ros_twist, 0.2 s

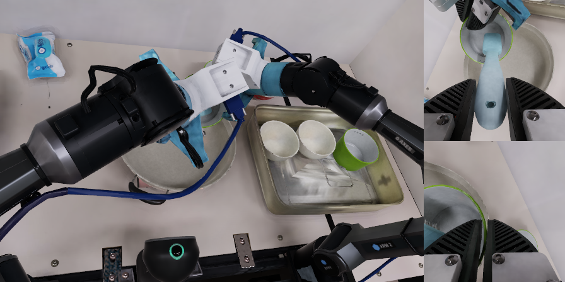R 352 -61 216, 59 39 -70, 80 -40 45, 6. L 215 38 286, 52 -40 -76, -84 -42 -35, 30. Camera -107 193 734, 48 -35 -80, -18 -94 30

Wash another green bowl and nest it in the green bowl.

right_twist: {linear: {x: 0.000, y: 0.000, z: 0.000}, angular: {x: 0.00, y: 0.00, z: 0.00}}
right_gripper: {position: 0.000}
left_twist: {linear: {x: -0.069, y: 0.105, z: 0.075}, angular: {x: -0.13, y: -0.07, z: -0.03}}
left_gripper: {position: 0.000}
